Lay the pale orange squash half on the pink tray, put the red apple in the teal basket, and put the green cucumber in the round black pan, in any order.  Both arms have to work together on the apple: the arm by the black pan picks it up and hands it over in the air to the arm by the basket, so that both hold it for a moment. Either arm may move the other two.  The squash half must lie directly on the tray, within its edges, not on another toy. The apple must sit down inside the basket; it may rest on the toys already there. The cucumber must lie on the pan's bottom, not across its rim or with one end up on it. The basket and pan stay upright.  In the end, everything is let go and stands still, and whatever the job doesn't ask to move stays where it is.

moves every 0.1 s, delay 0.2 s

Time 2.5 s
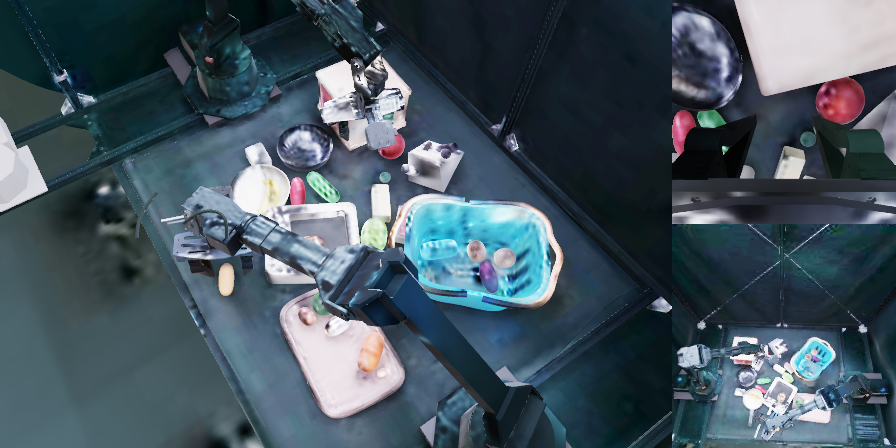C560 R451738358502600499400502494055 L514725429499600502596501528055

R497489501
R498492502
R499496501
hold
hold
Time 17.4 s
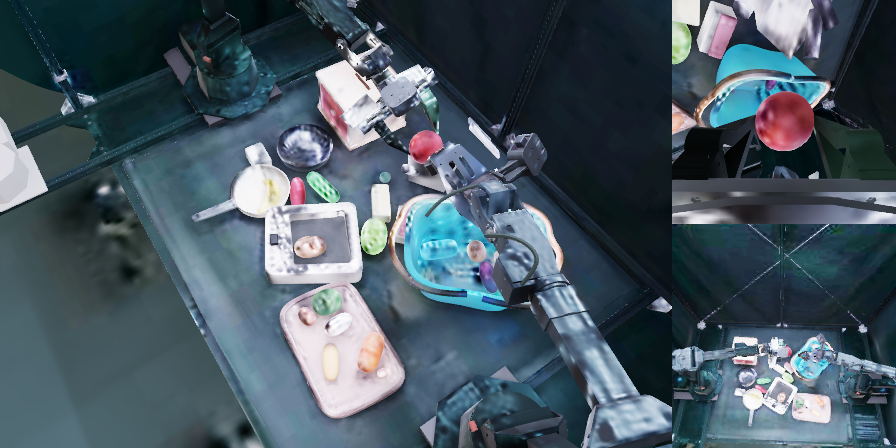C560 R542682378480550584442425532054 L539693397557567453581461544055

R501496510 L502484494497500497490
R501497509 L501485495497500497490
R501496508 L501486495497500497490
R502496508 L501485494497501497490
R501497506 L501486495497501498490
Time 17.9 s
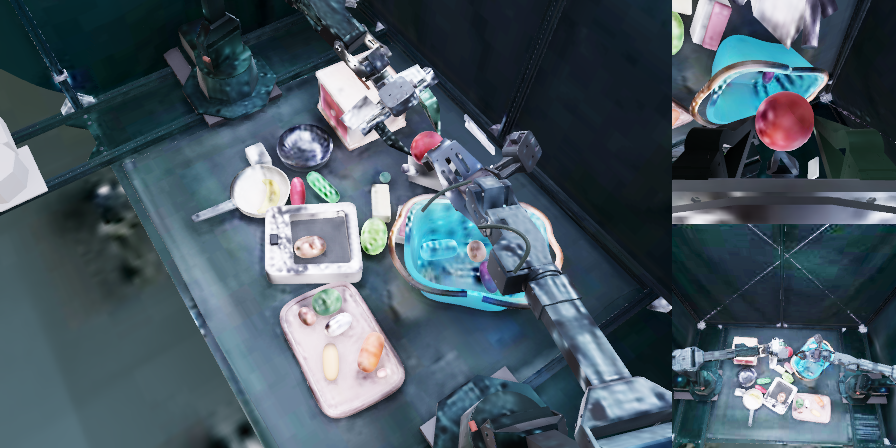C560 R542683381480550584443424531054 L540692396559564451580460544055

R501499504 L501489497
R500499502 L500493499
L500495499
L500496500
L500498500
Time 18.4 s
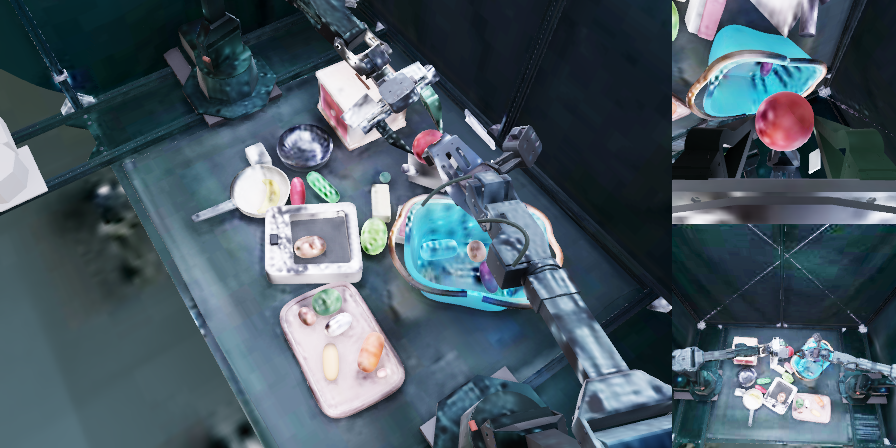C560 R542682382481549585443424531054 L540689394560562450580459544055

hold
hold
hold
R499502505
R499506511
R498509515
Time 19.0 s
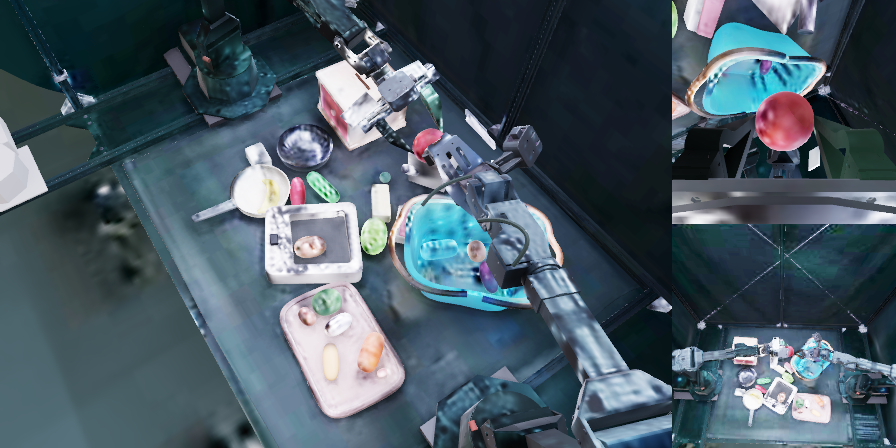C560 R542682383481549585443424531054 L540688394560562449580459544055

R497510517
R498508515
R498507512
R499505510
R498504509
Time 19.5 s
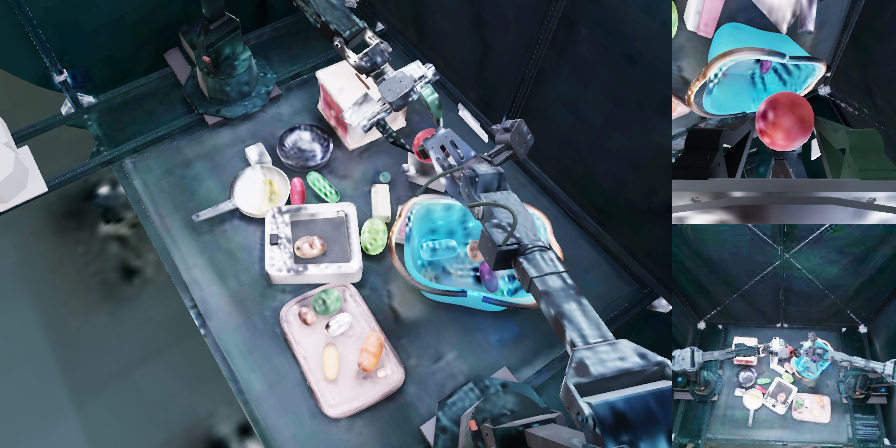C560 R541686389481550585443424531054 L540688394560562449580459544055

R498505509
R498505509
R498503506
R499500502
hold
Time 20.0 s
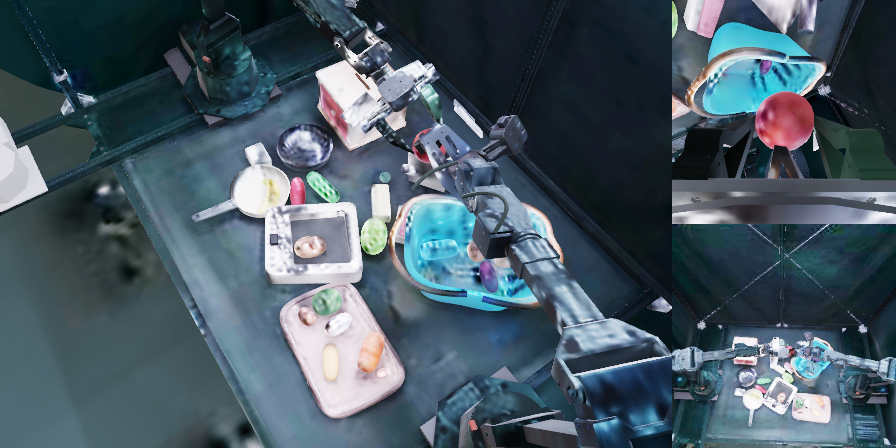C560 R541689393481550585443424531054 L540688394560562449580459544055

hold
R499498500
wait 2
R499499500500500500460
R499499500500500500460
R499498500500499500460
R500499500500500500460
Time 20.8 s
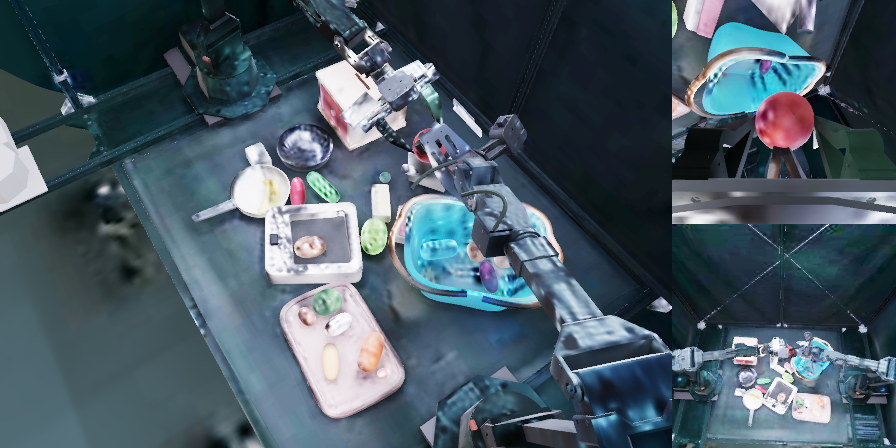C560 R541689393481550585443424531050 L540688394560562449580459544055

R499499500500500500460
hold
hold
R500498501
hold
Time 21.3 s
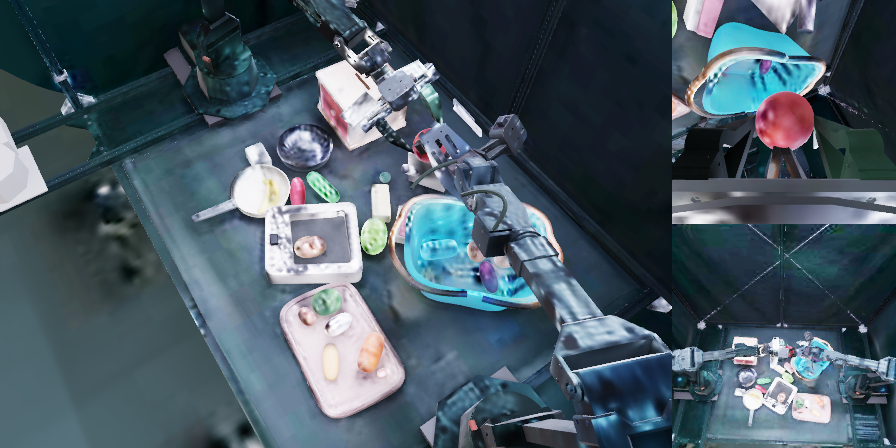C560 R541689393481550584443424532050 L540688394560562449580459544055

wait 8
L500501500500500500514
hold
hold
hold
hold
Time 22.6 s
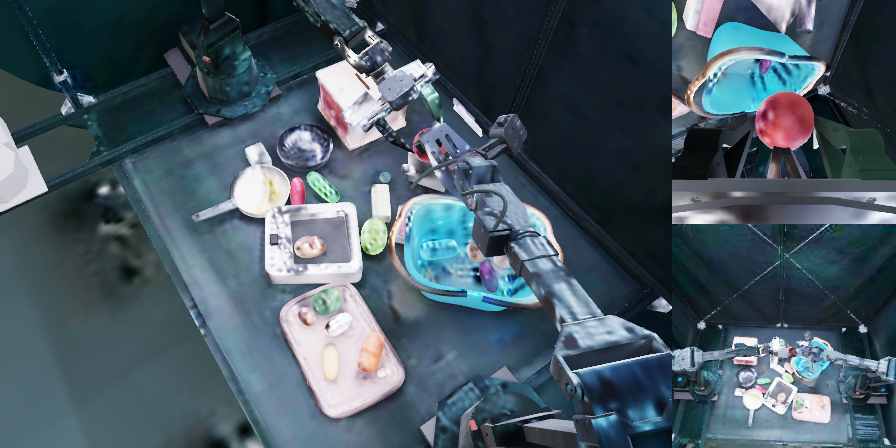C560 R541689393481550584443425532050 L540688394560562449580459544056

L495496504
L490491508
L477489516502498503500
R502505498 L467490521504497507500
R504507492495497497490 L459507519508495516500
R507508487491495495490 L456526515512493523500
R513509480485492492490 L454539512514492528500
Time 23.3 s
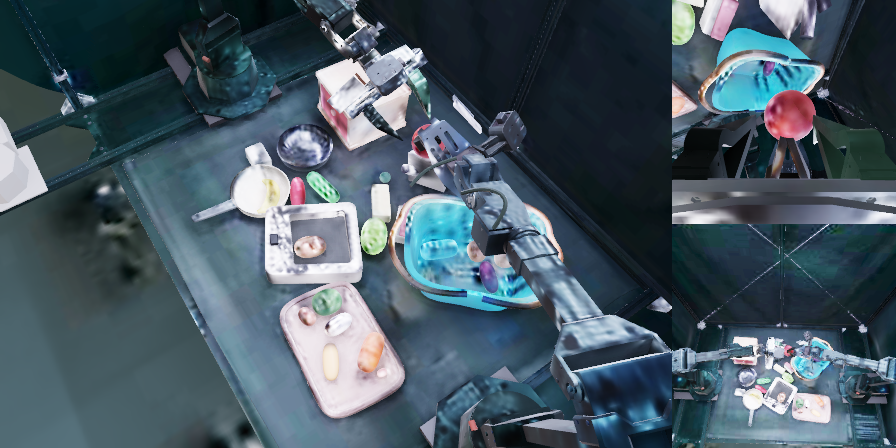C560 R540688394480549585442425530050 L533684399558566452580463546056

R517505475483489489490 L455541511515491528500
R519506470479486487490 L457541509515491529500
R520507468478485485490 L457542508515491529500
R520507466476485484490 L457543508515491530500
R521508465476484483490 L457542508514491530500
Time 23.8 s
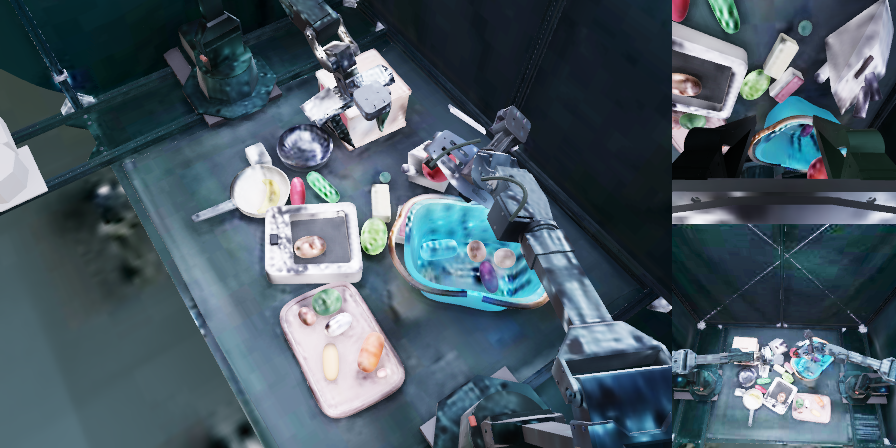C560 R545693384478572565424445535050 L513699404531591474584487553056

R521511465475484483490 L461547507513492526500
R522513465475484483490 L466552506512493523500
R522521465475485483490 L478554505508496515500
R522528465475485483490 L486554506505498509500
R516539474480488487490 L492544505503499504500
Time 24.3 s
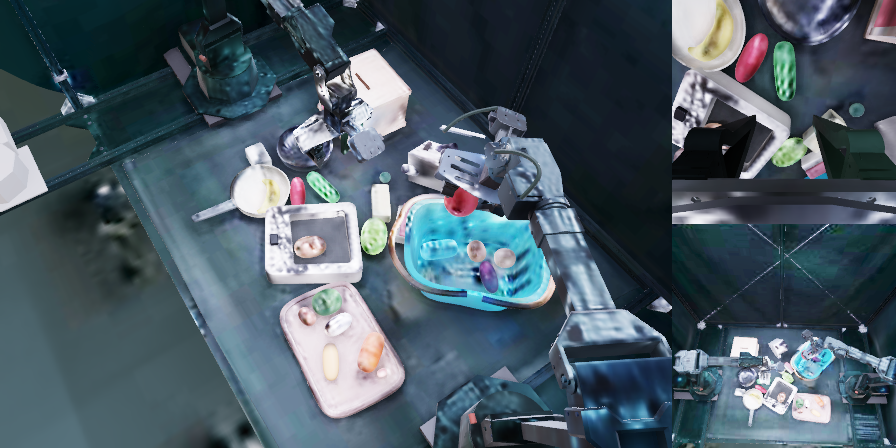C560 R554697369488595530406480527050 L498717406496600491578508563056

R510548481486492491490 L494536505503500502500
R504554486491495496490 L495523505503500502500
R502555489495498498490 L495513505502501502500
R501546492496499499490 L495508506502501502500
R500537492497500500490 L495507505502501502500
